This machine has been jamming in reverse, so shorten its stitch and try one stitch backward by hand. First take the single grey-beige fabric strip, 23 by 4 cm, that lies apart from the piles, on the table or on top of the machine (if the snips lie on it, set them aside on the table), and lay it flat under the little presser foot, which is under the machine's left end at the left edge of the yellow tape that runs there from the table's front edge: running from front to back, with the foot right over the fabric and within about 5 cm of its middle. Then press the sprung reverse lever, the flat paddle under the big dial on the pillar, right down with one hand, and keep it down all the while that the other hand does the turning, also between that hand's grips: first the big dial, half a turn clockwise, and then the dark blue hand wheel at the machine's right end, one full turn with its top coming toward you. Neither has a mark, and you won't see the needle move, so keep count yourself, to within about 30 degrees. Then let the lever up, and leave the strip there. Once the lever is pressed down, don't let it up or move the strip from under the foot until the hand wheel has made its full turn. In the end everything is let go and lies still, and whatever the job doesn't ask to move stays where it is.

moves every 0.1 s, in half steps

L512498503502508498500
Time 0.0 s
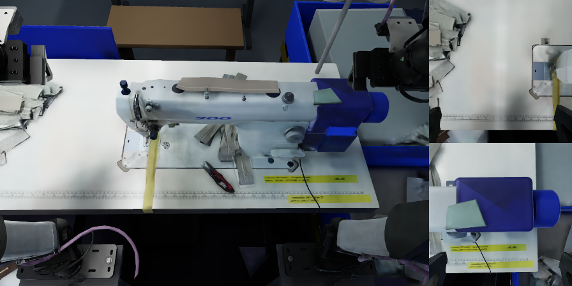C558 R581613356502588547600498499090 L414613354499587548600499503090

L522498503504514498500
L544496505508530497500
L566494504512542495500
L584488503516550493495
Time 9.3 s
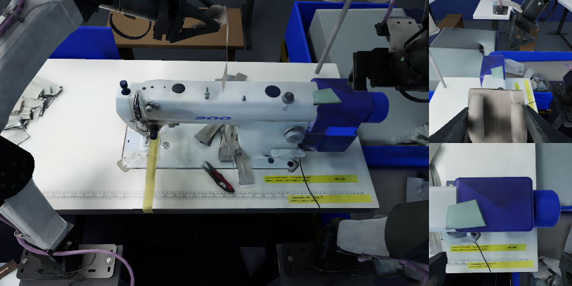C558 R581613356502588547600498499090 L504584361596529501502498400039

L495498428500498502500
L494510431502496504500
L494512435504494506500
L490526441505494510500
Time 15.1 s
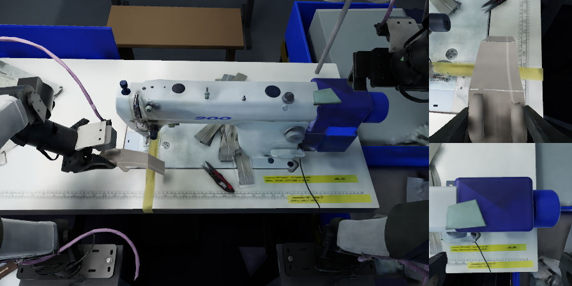C558 R581613356502588547600498499090 L447659336565576509510504401039

L456554497502488494500
L458556497502488494500
L460560499502488494500
L462562498502488494500
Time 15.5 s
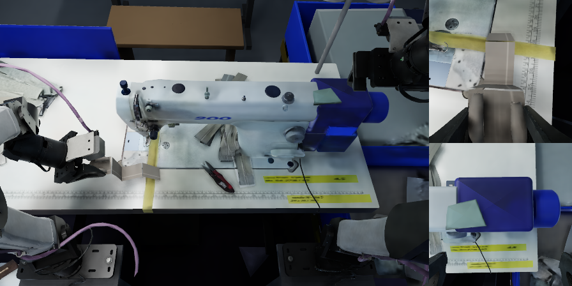C558 R581613356502588547600498499090 L438670335564575515518503402039

L464560496502486494500
L468554498502486496500
L472548498500488496500
L482532497500492496500
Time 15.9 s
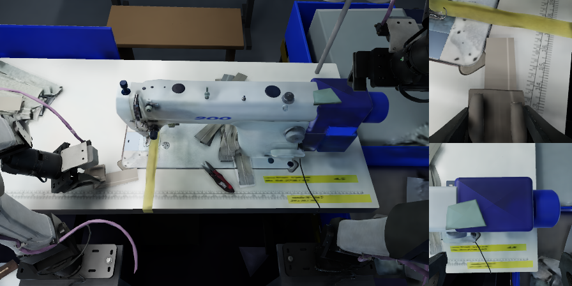C558 R581613356502588547600498499090 L432679336563575520526504403039

L486526495498492496500
L491522491498492496500
L493522488494492494500
L495520486494492494500
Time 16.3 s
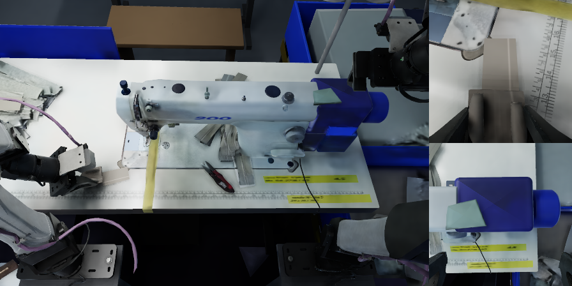C558 R581613356502588547600498499090 L430683336562575523529505404039

L497516486494494494500
L499514486494494494500
L501512484493494491500
L503514482491494491500
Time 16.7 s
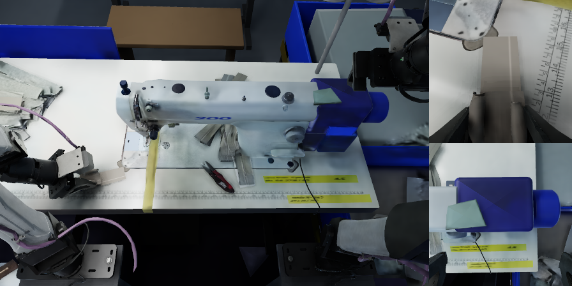C558 R581613356502588547600498499090 L428685336562574525532505405039

L503514480491494491500
L503512480490496493500
L505510480490498495500
L505510480490498497500
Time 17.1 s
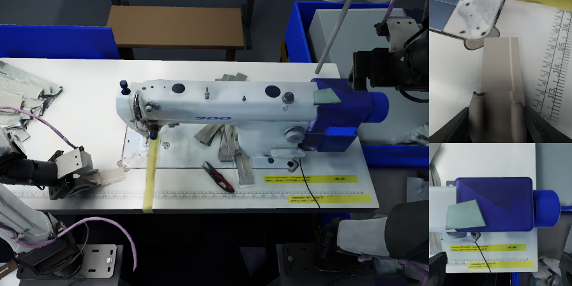C558 R581613356502588547600498499090 L428686336564573526534504406039

L505508478490498497500
L505508480490498497500
L505508480490498497500
L505508480490500499500
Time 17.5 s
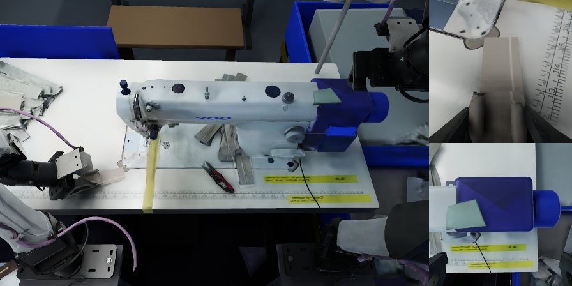C558 R581613356502588547600498499090 L428686336564572527534504406039

L505506480490500499500
L505504482490500499500
L505504484490500499500
L505504486490500499500
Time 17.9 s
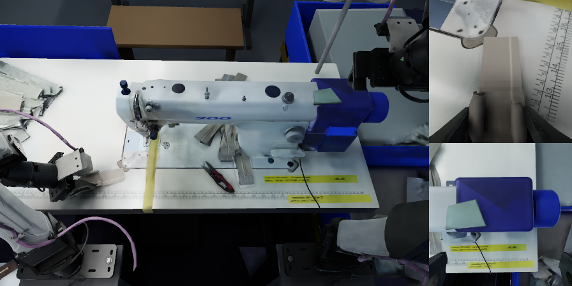C558 R581613356502588547600498499090 L428686335564572526534504406039

L505502488492500499500
L505502488492500497500
L505502490494500498500
L502500494
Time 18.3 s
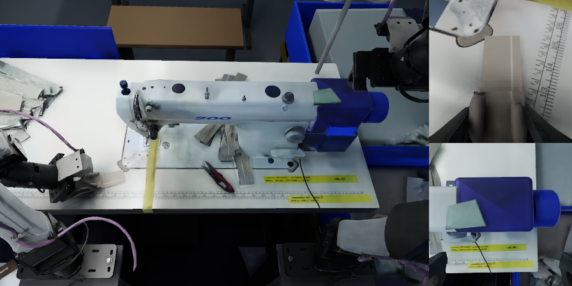C558 R581613356502588547600498499090 L428687334564573524534501406039

L502500496
hold
hold
hold
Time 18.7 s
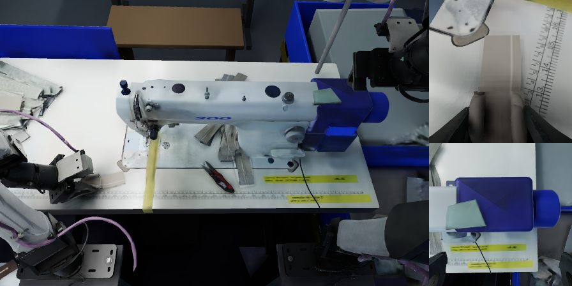C558 R581613356502588547600498499090 L428687333564573523534500406039

hold
L500498504
L500498504
L500498504
L500498504
L500498504
L495498516502490500508
L492500526502480500500
L487500541502466502500
L484498557506456504500
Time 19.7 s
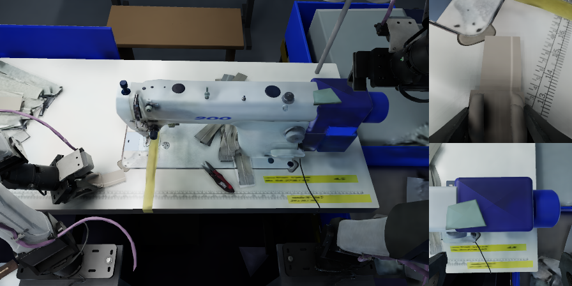C558 R581613356502588547600498499090 L429687334564572527544494410039

L477498569508450507500
L471498580511448511500
L466498590515446513500
L462498596517446517500
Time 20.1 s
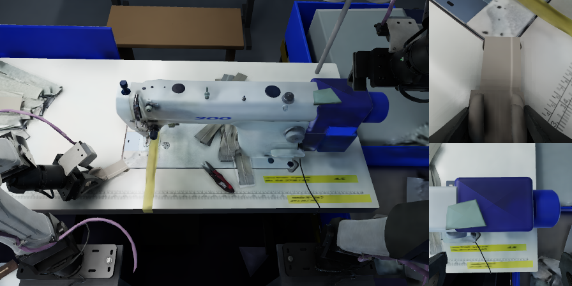C558 R581613356502588547600498499090 L430686339559571539564489424039

L456498597517444519500
L451498599515440521500
L452498595511438523500
L450498591509434523500
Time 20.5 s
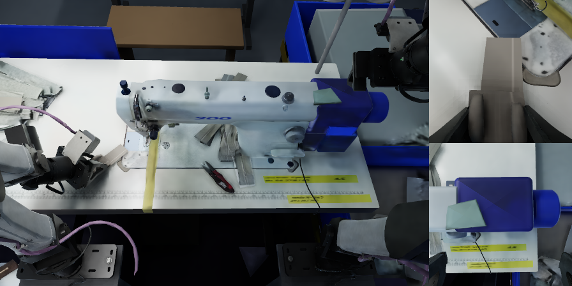C558 R581613356502588547600498499090 L430686348549571551577491437039

L452498587507432520500
L455498579505430518500
L459500575503430514500
L463500570503430510500
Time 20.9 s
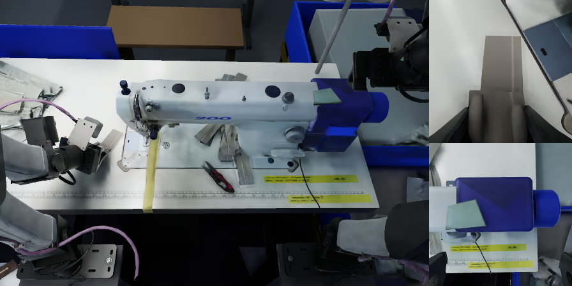C558 R581613356502588547600498499090 L428687359527573563593497463039

L470502564501432508500
L474502560500434506500
L485504545494444504500
L496504530488454501500
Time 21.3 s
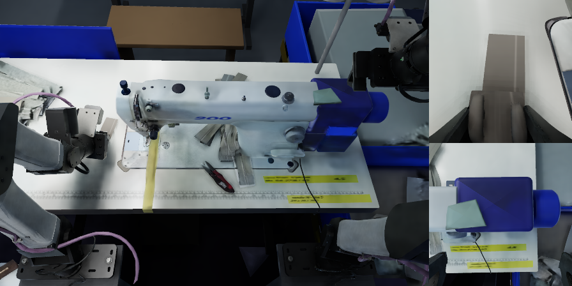C558 R581613356502588547600498499090 L426687367508574567599500488039

L499478508492470499500
L500452494496484500500
L500442494502494498500
L505434508510500499500
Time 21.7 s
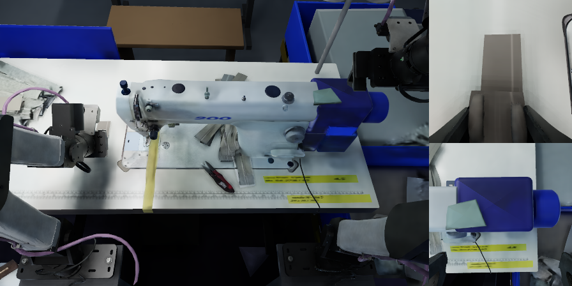C558 R581613356502588547600498499090 L425685364498580560600501502039

L510440527518504497500
L512444537522506497500
L513444547524506498500
L513442549526506498500
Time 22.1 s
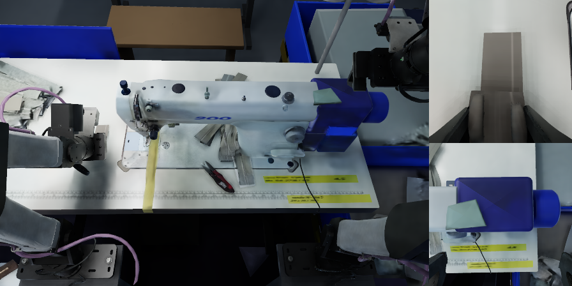C558 R581613356502588547600498499090 L424686361497582557600501503039

L515440553528506498500
L514438555530508498500
L513442553528508498500
L511452547524506498500
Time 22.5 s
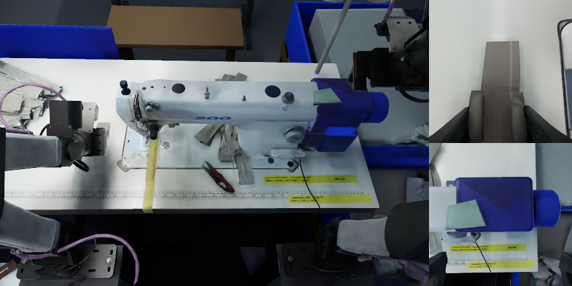C558 R581613356502588547600498499090 L425681365497578562600501503039

L508468533516506499500
L507484516510504499500
L506494506
L504498502
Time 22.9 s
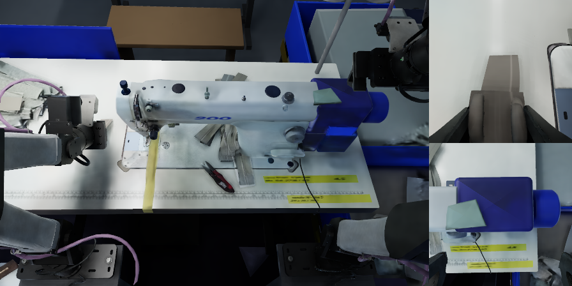C558 R581613356502588547600498499090 L426678368499574567600500502039

hold
L500504496
L498504496
L498504496
L498504496
L498504496
L498504496
L498504496
L498504496
L498506494
L499508490502500500500
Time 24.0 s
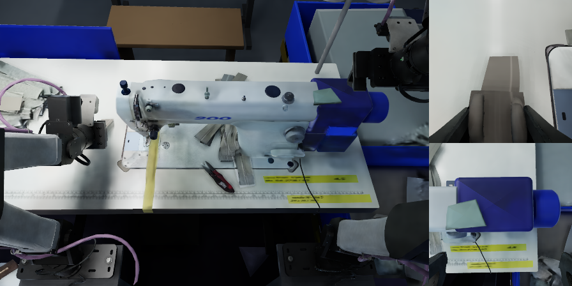C558 R581613356502588547600498499090 L426678368499574567600500501039

L499518478
L500526468
L498530462
L498532462
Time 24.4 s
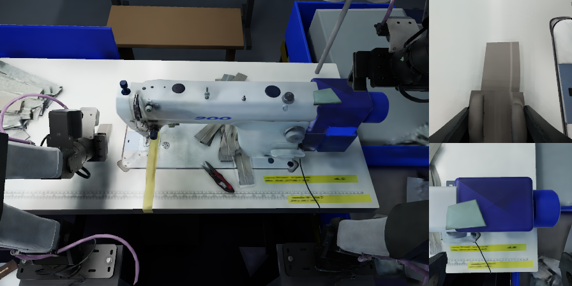C558 R581613356502588547600498499090 L426684361499575566600500501039

L500526468
L499520478506500500500
L501512490
L501514490500500500500
